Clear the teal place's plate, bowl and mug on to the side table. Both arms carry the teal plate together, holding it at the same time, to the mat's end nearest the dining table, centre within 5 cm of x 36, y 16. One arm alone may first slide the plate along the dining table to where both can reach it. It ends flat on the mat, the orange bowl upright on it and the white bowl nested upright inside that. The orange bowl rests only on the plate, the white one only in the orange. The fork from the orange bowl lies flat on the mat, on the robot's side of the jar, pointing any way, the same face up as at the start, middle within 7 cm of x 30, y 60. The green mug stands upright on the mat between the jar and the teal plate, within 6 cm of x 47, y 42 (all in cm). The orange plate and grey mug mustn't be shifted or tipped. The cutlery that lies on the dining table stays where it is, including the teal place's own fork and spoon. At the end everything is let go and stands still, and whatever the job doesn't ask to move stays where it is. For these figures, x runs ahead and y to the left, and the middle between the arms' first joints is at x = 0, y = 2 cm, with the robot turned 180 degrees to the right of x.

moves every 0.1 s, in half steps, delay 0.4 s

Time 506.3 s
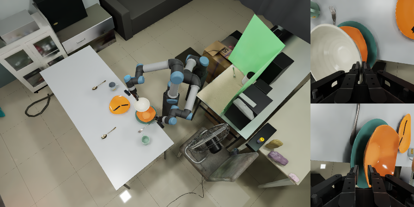C563 R503999456442571540442429540019 L455974498526591469441541570006

R505502497
R505502497
R505504497
R505504497
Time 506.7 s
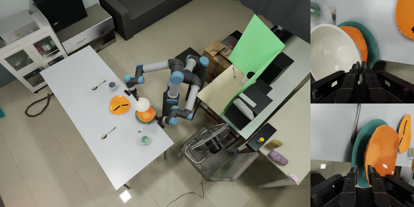C563 R504999455442571540442429540019 L455974498526591469441541570006

R505504497
R504504499
R502504500
R500506500
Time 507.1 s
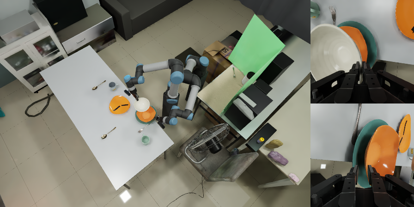C563 R505999455442571540442429540019 L455974498526591469441541570006

R500504500
R502506500
hold
hold
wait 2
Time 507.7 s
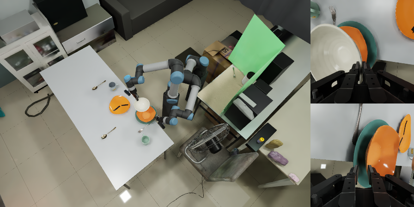C563 R506999454442571540442429540019 L455974498526591469441541570006

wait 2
L507508494
L512518489
L517524486
L517524486
L517522486
L515524484
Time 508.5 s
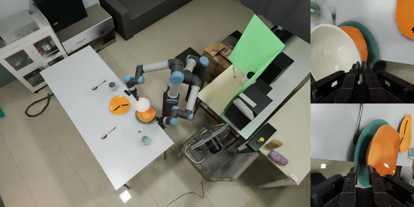C563 R506999454442571540442429540019 L455974497526591469441541570006

L515526484
L517528484
L519528483
L519528483
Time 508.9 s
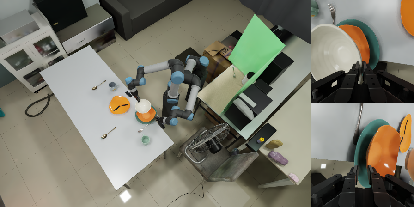C563 R506999454442571540442429540019 L458978495526591469441541570006

L517528484
L517530484
L517528484
L514530488
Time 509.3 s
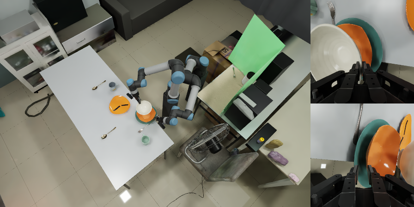C563 R506999454442571540442429540019 L461983493526591469441541570006

L508534492
L507538494
L507536494
L507536494
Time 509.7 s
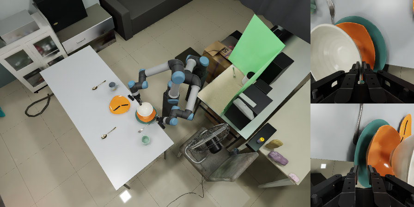C563 R506999454442571540442429540019 L463987490526591469441540570006

L507536494
L507538494
L505528495
L505528495
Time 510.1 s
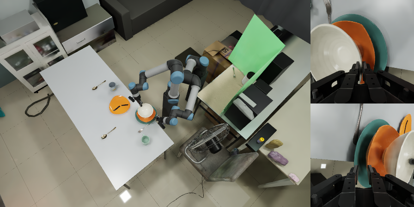C563 R506999454442571540442429540019 L464993490526591469441540570006

L503528497
L503532497
L503524497
L503518497
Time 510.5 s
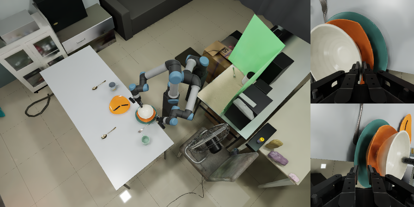C563 R506999454442571540442429540019 L464999489526591469441540570006

L504510499500498500514
L503508497500498500513
L503504497500500498513
L503504497
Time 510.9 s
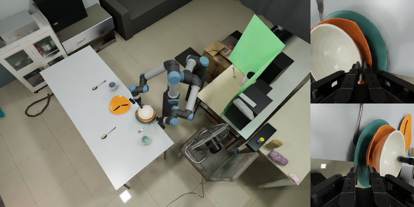C563 R506999454442571540442429540019 L464999489526591469441540570006

L504502499
hold
hold
hold
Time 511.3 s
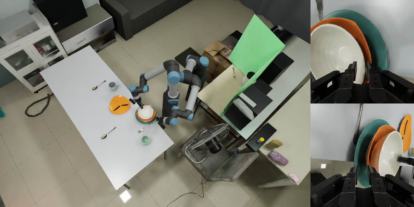C563 R506999454442571540442429540019 L465999489526591469441541570019

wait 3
L497490503
L493478506
L490470511
L492474508
L490472509
L488468509
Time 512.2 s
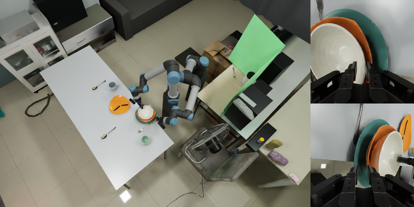C563 R506999454442571540442429540019 L465999489527591469441541570019

L486464512
L488472511
L491482506
L493490504
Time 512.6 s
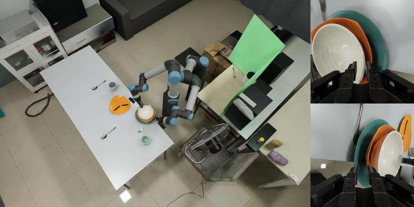C563 R506999454442571540442429540019 L464999490528591469441542570019

L495494503
L495494503
L495494503
L496496501
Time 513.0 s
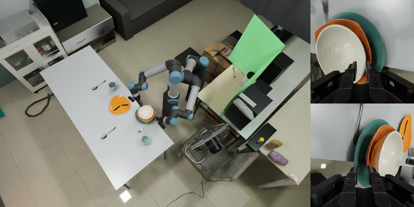C563 R506999454442571540442429540019 L463995491528591469441542570019

hold
hold
hold
L492504502497496497500
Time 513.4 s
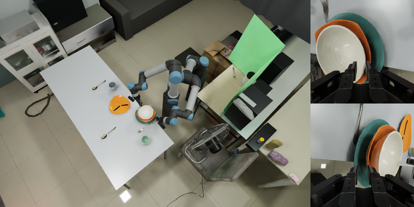C563 R506999454442571540442429540019 L463995491527591469441541570019

L477516508490488484500
L458532514478480470500
L446546521465478459500
L442552524459480458500
L448550525458486463500
L465536517470492476500
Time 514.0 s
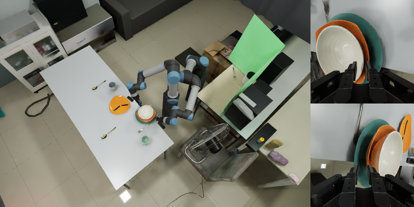C563 R506999454442571540442429540019 L460996492533588467441547565019

L485520508485496489500
L496508501
L500504500
hold
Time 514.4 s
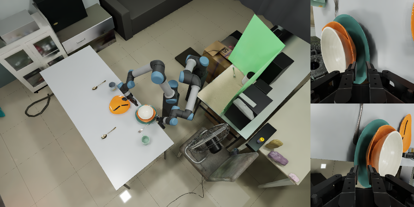C563 R506999454442571540442429540019 L450999497558566452450575542019

L502504500
L502504500
hold
hold
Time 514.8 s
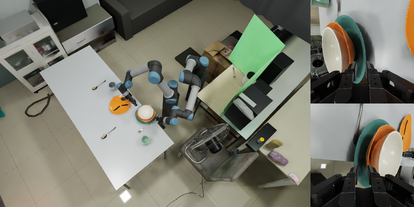C563 R506999454442571540442429540019 L449999497559565451450576541019

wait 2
R498512500503500503500 L505510497
R498522500505500505500 L511518493
R498528500506500509500 L512524491
R500526500504500507500 L512522491
R500518500503500505500 L509518494
R497518503 L511514493
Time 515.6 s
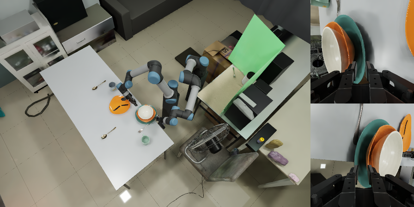C563 R506999455441570540442429540019 L450999497559564451450576541019

R495516505503500503500 L510512491
R493518506 L512512489
R493516506 L512512489
R493516506 L512510491
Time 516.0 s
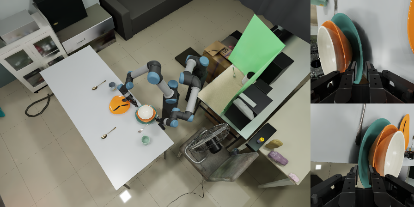C563 R506999455439567542445425538019 L451999496559565451450576541019

R493514506502500501500 L510510491
R493514506 L509508494
R493512504 L507506494
R493508506 L507504494
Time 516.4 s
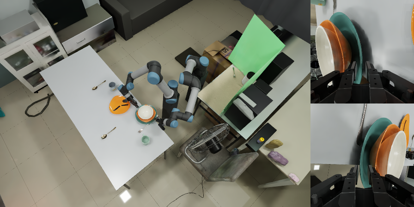C563 R505999455438565543446424537019 L453999495559565451450576541019

R493508506 L505504495
R493506506 L505504495
R493502504 L505504497
R491504506 L505504497
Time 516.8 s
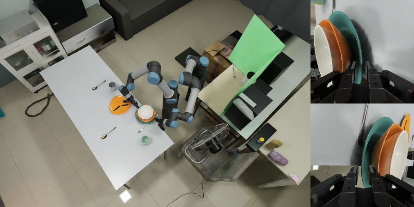C563 R504999456437565543447424537019 L454999494559564451450576541019

R493504506 L505504497
R493506506 L505502497
R495504503 L505502497
R493504506 L505502497
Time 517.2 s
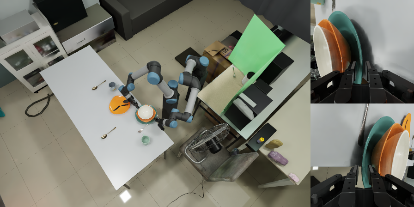C563 R503999456437565543447424537019 L454999493559564451450576541019

R493504506 L503502495
R493504506 L505502495
R495502503 L503502497
R495502503
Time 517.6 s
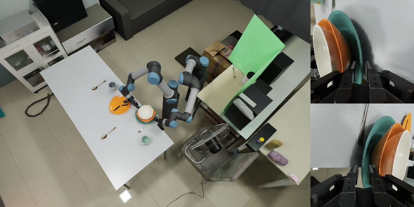C563 R502999457437565543447424537019 L455999493559564451450577541019

R493502504
R493504506
R493504506
R497502503
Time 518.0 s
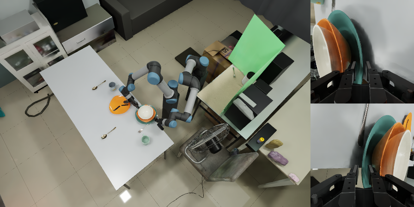C563 R502999457437565543447424536019 L455999493559564451450577541019

R496498501
hold
hold
hold
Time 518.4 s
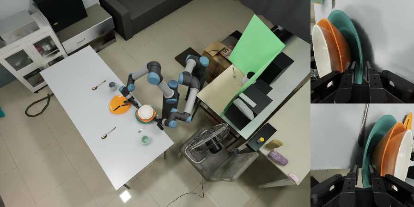C563 R501999458437565544447424536019 L455999493559564451450577541019

hold
R500500500500500502481 L500498500500500500481
R500500500500500502481 L500498500500500500481
R500500500500500500482 L500500500500500500482
R499502502500500500494 L500500500500500500494
R499502502500502500494 L500500500500500500494
R499500502500502500494 L500500500500500500494
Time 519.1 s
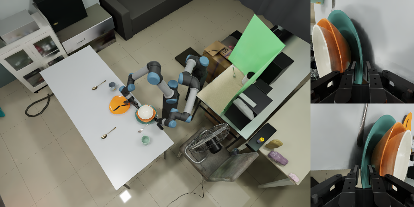C563 R501999458437564544447423536012 L455999493559564451450577541012

hold
hold
hold
hold
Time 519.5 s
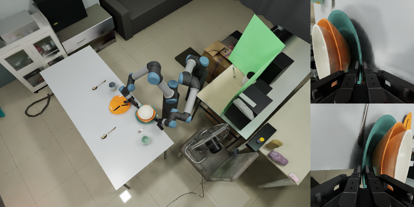C563 R501999458437564544447423536006 L455999493559564451450576541007

R498484500 L500488500
R498472500 L500476500
R498462500 L500466500
R498460500 L500464500
R498458500 L500464500
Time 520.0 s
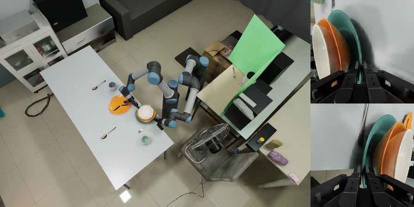C563 R501999458437564544447423536006 L455999493559564452450576541007

R498456500 L500464500
R498468500 L498478500
R498478499 L498488500
R498488499 L498498500
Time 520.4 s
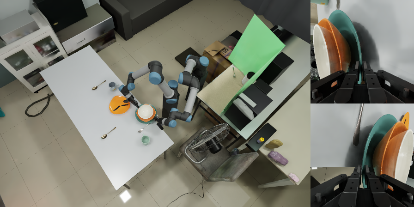C563 R501999458437564544447423536006 L455999493559565452450576541006

R498488500
R498494500
R498492500
R498492500
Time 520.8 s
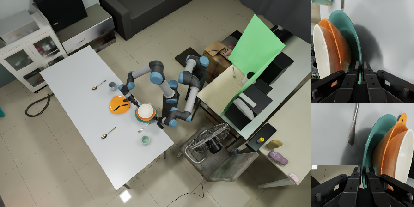C563 R501999458437564544447423536006 L455999493559564451450576541006

R498494500
R498494500
R498494500
R498496500
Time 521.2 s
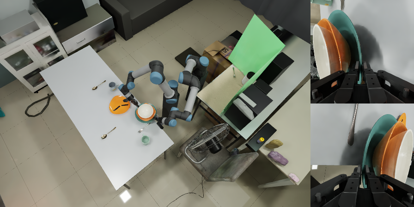C563 R501999458437564544447423536006 L455999493559564451450576541006

R498496500
R498496500
R498496500
R498496500
R498496500
R498496500
R511496502498496500494 L507500494500498500494
R521496503498492500494 L514500490500494500494
R532494505500490500494 L519500487500490500494
R532492505500490500493 L521498487500488500494
R532492505500490500493 L521498487500488500494
R521492501498492500493 L514500490500492500494
R521492501500492502493 L516500490500494500494
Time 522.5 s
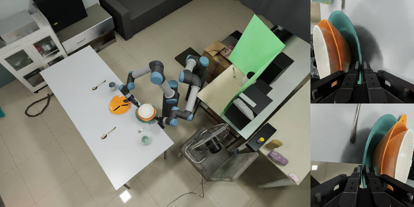C563 R503999459436565542446424535006 L457999492560564453449576540006

R525492502500492502493 L520500489500492498494
R534492504500488500493 L525500486500490498494
R532492505498488500493 L523500486500488500494
R532492505498488500493 L525502486500488500494
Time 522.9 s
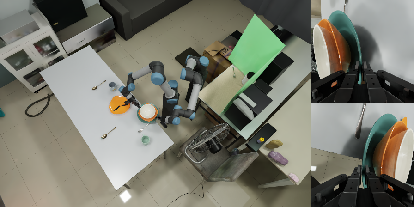C563 R508999459434565539444424532006 L459999490563565456447576537006

R532492505498490500493 L526500488500488500494
R532492503500490500493 L526500488500488498494
R532492503500490500493 L526500488500490500494
R523492501500492500493 L520500489500492500494
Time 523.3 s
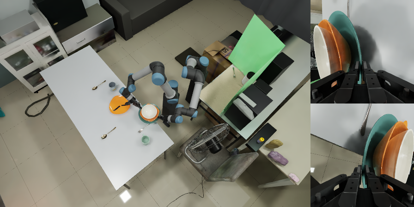C563 R514999460431564534442423528006 L463999488565564460445576534006

R523492503498492500493 L520502491500492500494
R526492504498490500493 L522500490500490498494
R532492507498488500493 L528500487500488498494
R532492507498488500493 L528500487500488500494
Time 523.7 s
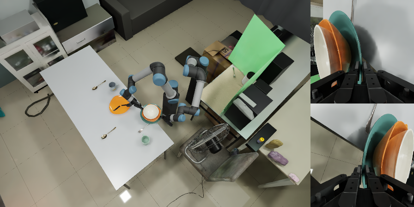C563 R519999461430564530440423524007 L467999486568564464443576530006

R532492507499490502493 L528500487500488500494
R532492507500490502493 L528500489500488500494
R531492507500490500493 L528500489500488498494
R531492507500488500493 L528500489500488500494
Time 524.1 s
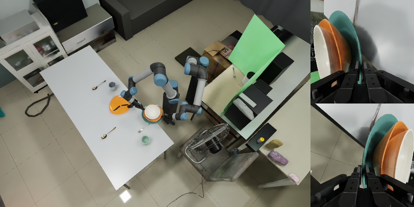C563 R524999463428565525439424521007 L470999484570564468441577526006

R522492505498492500493 L518500491500492500494
R522492505498492500493 L521500493500492500494
R524492506498492500493 L523500492500492498494
R531494509500488500493 L531500491500488498494
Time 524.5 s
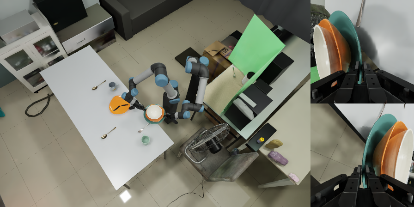C563 R529999464426564521438424517007 L475999482572564473440577522006

R531492509500488500493 L531500491500488500494
R531494509500488500493 L531500491500488500494
R531492509498490500493 L531500491502488500494
R531494509498490500493 L531500491501488498494
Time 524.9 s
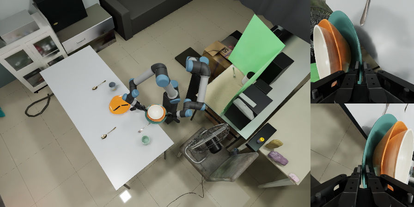C563 R534999466425565517437424514007 L478999480573564477439577519006

R531492509498490500493 L531500491500488500494
R522494505498492500493 L521500495500492498494
R522492505498494500493 L524500496500494500494
R524494506500494500493 L526500498500494498494
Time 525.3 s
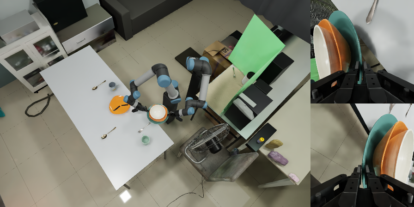C563 R539999468425565512436424509007 L483999478574565482437576515006

R533492508500492500493 L534500496500492500494
R531494509500492500493 L532500494500492500494
R531494509498492500493 L534500496500492500494
R531494509498492500493 L534500496500492500494
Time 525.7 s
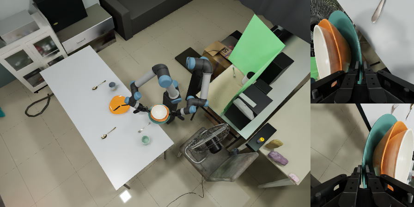C563 R544999469424565508436424506007 L487999477575564486437576512006

R531494509498492500493 L534500496500492498494
R527494508500494500493 L530500497502492500494
R529494507500494500493 L531500499500494498494
R529494507 L531500501
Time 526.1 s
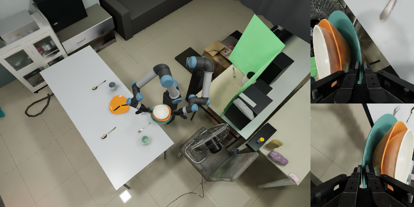C563 R549999471424565504435424503007 L492999476576565489436576509006

R533494508498496500493 L535500502500496498494
R533494508498496500493 L535500502
R533496508 L535500502500494500494
R531494509500496502493 L535500502
